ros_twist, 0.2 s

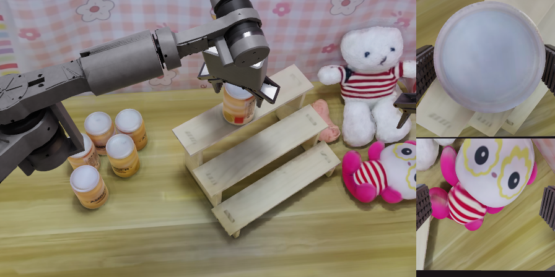R 446 -410 173, -2 0 -100, -69 -72 2, 81. L 525 -57 236, 24 -12 -96, -44 -90 0, 75. Camera 21 30 957, 49 -3 -87, -5 -100 0

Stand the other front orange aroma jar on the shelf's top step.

right_twist: {linear: {x: 0.000, y: 0.000, z: 0.000}, angular: {x: 0.00, y: 0.00, z: 0.00}}
right_gripper: {position: 0.081}
left_twist: {linear: {x: 0.003, y: 0.000, z: 0.001}, angular: {x: 0.01, y: -0.01, z: 0.00}}
left_gripper: {position: 0.081}
